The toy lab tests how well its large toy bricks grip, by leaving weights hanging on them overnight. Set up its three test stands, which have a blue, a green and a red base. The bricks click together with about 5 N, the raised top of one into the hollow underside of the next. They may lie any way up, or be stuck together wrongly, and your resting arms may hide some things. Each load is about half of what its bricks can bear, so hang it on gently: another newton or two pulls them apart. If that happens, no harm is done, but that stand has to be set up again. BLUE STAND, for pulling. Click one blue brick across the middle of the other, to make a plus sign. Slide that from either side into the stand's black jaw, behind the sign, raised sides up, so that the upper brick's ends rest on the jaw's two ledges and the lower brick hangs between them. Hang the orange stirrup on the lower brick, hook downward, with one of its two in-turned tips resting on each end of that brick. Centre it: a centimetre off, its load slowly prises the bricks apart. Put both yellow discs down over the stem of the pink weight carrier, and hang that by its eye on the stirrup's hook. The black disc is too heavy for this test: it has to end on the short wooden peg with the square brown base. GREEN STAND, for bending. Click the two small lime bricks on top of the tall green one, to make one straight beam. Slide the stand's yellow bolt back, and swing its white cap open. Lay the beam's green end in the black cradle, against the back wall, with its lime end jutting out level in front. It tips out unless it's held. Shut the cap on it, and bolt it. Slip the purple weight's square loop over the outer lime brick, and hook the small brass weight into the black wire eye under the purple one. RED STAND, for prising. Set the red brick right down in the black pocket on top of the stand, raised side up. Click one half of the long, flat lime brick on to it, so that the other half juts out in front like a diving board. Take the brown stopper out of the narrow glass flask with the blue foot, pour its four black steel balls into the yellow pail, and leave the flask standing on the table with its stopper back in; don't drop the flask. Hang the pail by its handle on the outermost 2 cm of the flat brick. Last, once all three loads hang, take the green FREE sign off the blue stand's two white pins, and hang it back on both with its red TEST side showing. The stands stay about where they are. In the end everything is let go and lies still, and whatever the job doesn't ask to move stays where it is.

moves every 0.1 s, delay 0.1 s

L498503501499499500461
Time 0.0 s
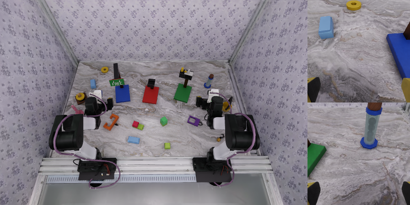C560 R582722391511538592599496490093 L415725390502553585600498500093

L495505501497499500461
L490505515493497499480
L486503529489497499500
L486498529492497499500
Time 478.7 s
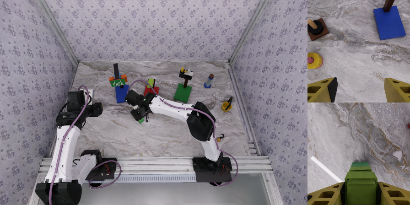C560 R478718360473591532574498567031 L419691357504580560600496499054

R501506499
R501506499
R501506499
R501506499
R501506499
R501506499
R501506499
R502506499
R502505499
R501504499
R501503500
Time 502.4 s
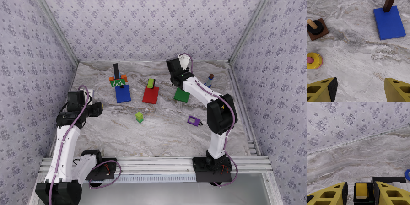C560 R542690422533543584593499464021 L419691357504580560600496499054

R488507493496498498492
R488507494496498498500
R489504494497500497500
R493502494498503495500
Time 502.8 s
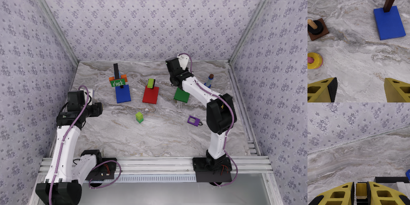C560 R540690422533543584593499464013 L419691357504580560600496499054

R494503493498503495500
R494502493498503496500
R495503493498502497500
R495503493498502497500
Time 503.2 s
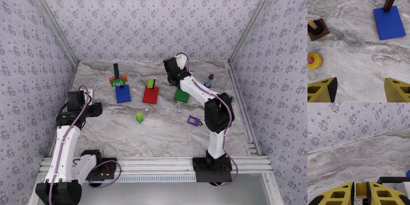C560 R538690423534543584593497464013 L419691357504580560600496499054

R496502492498502498517
R495501491498501498517
R500496487498501498509
R505493483499502498500
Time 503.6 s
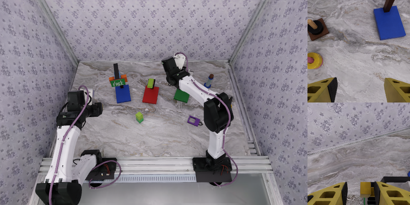C560 R537689423534542584593497464029 L419691357504580560600496499054

R506490480
R505487476
R506485473
R507485472499503498500
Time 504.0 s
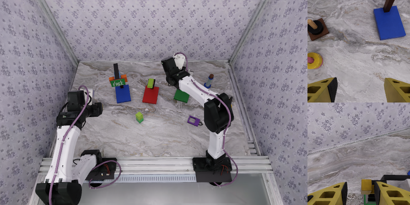C560 R536687421533542584594497465029 L419691357504580560600496499054

R510488472499503498500
R513492473498503498500
R514494481499503500500
R512493489500502503500
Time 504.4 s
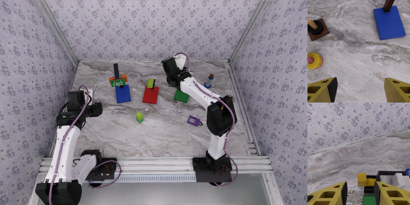C560 R537684418533542585594498465029 L419691357504580560600496499054

R514494488500502503500
R516494483
R520493480
R520491478
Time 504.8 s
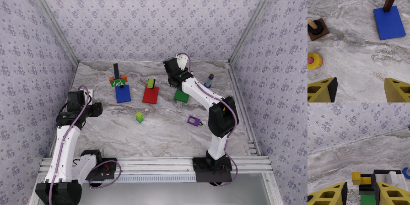C560 R539684416533543584593499464029 L419691357504580560600496499054

R520490478
R519491479
R518492481
R517492482
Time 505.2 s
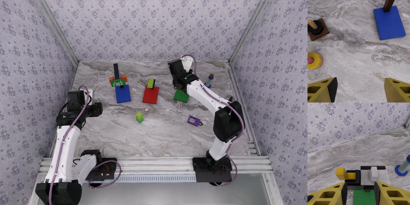C560 R544683412533543584593500463029 L419691357504580560600496499054

R512489487503500501500
R507485491504500501500
R506487492503500501500
R508490491
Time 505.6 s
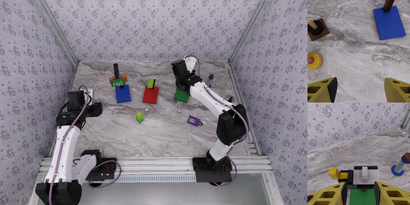C560 R546681411533542584593501463029 L419691357504580560600496499054

R510490492502500501500
R510490493503500501500
R507497494501500500500
R504504495
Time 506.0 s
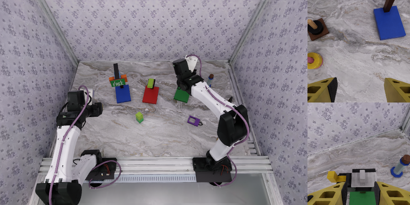C560 R548680411533541585593502463029 L419691357504580560600496499054

R503508495498499499500
R502510495
R502512496497500499500
R503512496497500499500
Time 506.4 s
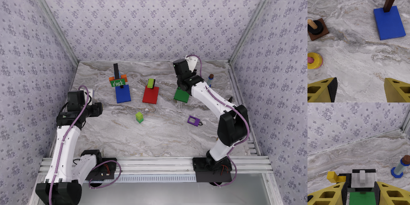C560 R548680411533541585593502463029 L419691357504580560600496499054

R504514498497500498500
R505515500497500498500
R505516501497500498500
R504515500497500499500
R502512498
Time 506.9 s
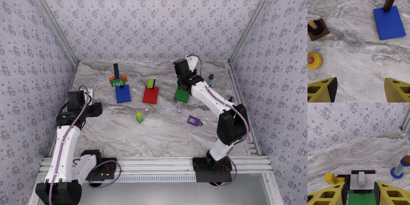C560 R548681412533542585593501463029 L419691357504580560600496499054

R502511496
R502510496
R502510496
R502510496
R502510496
R502510496
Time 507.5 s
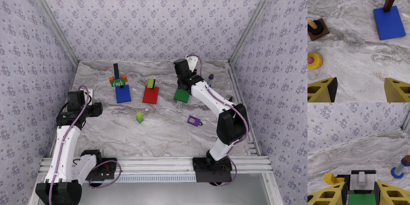C560 R548682412533542585593501463029 L419691357504580560600496499054

R502508496
R502505497
R501501499
hold
